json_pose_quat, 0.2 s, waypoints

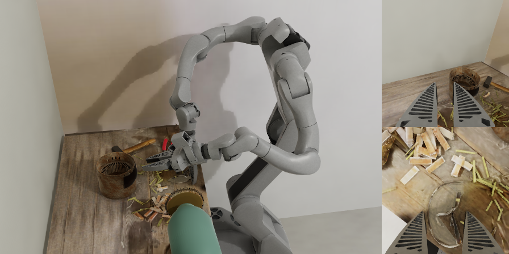R 393 116 20, 3 2 -100, 63 -77 0, 93. L 554 298 253, 86 -29 -41, -32 -95 -1, 39. Camera 521 1570 1289, -8 -82 -56, -99 10 0
{"right": {"position": [0.393, 0.116, 0.020], "rotation": [0.007, -0.942, -0.336, -0.017], "gripper": 0.093}, "left": {"position": [0.554, 0.298, 0.253], "rotation": [0.087, 0.827, -0.139, 0.537], "gripper": 0.039}}

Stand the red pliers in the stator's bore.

{"right": {"position": [0.392, 0.117, 0.026], "rotation": [0.008, -0.942, -0.336, -0.017]}, "left": {"rotation": [0.086, 0.828, -0.139, 0.537], "gripper": 0.040}}
